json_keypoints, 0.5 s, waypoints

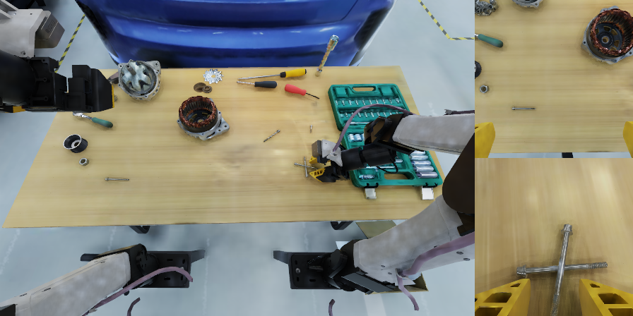R 273 -226 19, 7 67 -74, 99 -12 -1, 34. L 275 279 313, 45 1 -89, 2 -100 0, 94. Camera 59 5 557, 41 0 -91, 1 -100 0
{"right": {"points": [264.5, -306.0, 108.2, 246.1, -222.7, 19.6, 300.0, -229.0, 19.1]}, "left": {"points": [220.7, 277.6, 420.1, 275.9, 221.7, 312.9, 273.3, 335.7, 312.8]}}

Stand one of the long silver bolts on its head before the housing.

{"right": {"points": [262.3, -309.8, 92.8, 242.2, -226.3, 4.9, 295.3, -232.5, 3.0]}, "left": {"points": [220.7, 277.6, 420.2, 276.0, 221.7, 313.0, 273.4, 335.7, 312.9]}}
